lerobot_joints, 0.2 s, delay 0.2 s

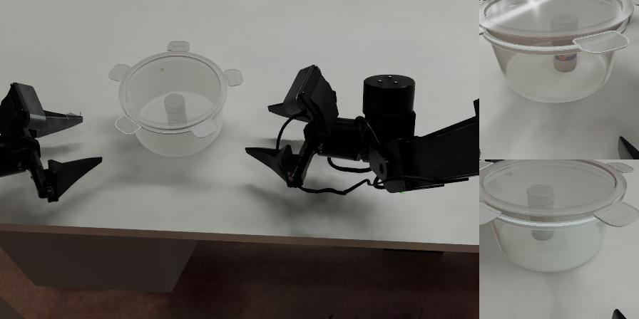R joints 17 124 65 31 -55 -23, 441 -40 51, 26 92 -28, 96 -28 -4, 88. L joints 12 110 38 39 61 30, 394 233 41, 57 -78 -28, -81 -59 1, 88. Camera -19 -54 606, 58 7 -81, 12 -99 0
{"right_j1.pos": 16.6, "right_j2.pos": 124.1, "right_j3.pos": 64.9, "right_j4.pos": 31.3, "right_j5.pos": -55.3, "right_j6.pos": -22.7, "right_grip.pos": 100, "left_j1.pos": 11.6, "left_j2.pos": 109.6, "left_j3.pos": 38.2, "left_j4.pos": 38.6, "left_j5.pos": 61.0, "left_j6.pos": 30.3, "left_grip.pos": 100}

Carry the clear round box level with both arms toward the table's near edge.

{"right_j1.pos": 17.6, "right_j2.pos": 129.4, "right_j3.pos": 71.5, "right_j4.pos": 31.1, "right_j5.pos": -59.2, "right_j6.pos": -23.4, "right_grip.pos": 100, "left_j1.pos": 11.5, "left_j2.pos": 113.6, "left_j3.pos": 42.7, "left_j4.pos": 39.2, "left_j5.pos": 65.5, "left_j6.pos": 30.3, "left_grip.pos": 100}
